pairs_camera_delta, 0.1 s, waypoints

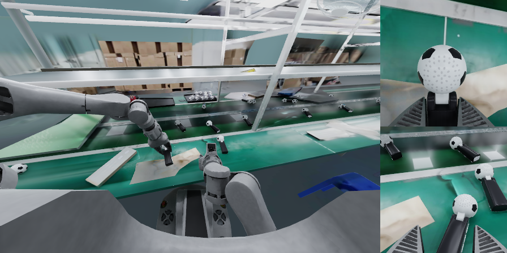R 103 177 627, 9 8 99, 100 1 -9, 69. L -149 158 674, 17 66 73, 94 -33 7, 41. Base. Camera 600, 0 -84 -55

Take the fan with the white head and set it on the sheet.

R: position x=+19 y=+9 z=+16 rotation rx=-1.7 ry=+1.8 rz=+3.6 grip=+14 | L: position x=-71 y=+29 z=-19 rotation rx=-5.7 ry=+4.7 rz=+10.3 grip=-41 | base forward=-1 left=+1 turn_left=+0.0
